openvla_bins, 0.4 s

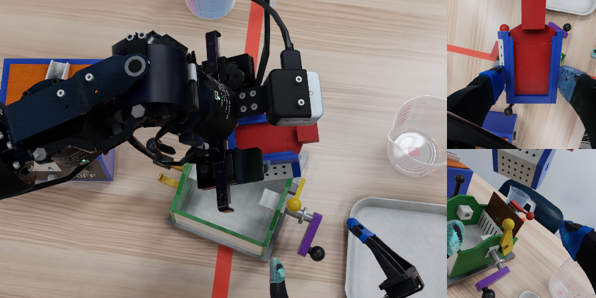R 96 101 758, -44 -88 21, 80 -48 -35, 89. L 34 -10 706, 46 20 87, 7 96 -26, 49. Camera 913, 0 -33 -94

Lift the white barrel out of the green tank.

123 118 115 148 97 144 254 139 135 114 120 128 101 85
